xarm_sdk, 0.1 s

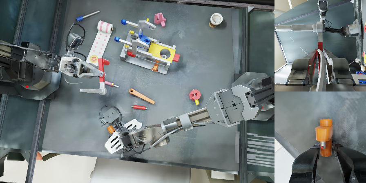R -220 99 18, 0 37 -93, 69 -67 -26, 22. L -22 152 243, -13 -96 26, 20 -28 -94, 9. Camera -196 22 919, 19 1 -98, 9 -100 1
right.set_servo_cartesian([-220.0, 99.1, 18.5, -164.2, -14.7, 41.7])
right.set_gripper_position(320)
left.set_servo_cartesian([-21.6, 152.1, 242.7, -74.6, 13.3, 176.0])
left.set_gripper_position(132)

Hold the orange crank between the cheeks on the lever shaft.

right.set_servo_cartesian([-224.6, 100.1, 30.9, -163.5, -14.8, 41.7])
right.set_gripper_position(0)
left.set_servo_cartesian([5.1, 138.4, 250.7, -74.6, 15.8, 182.6])
left.set_gripper_position(0)
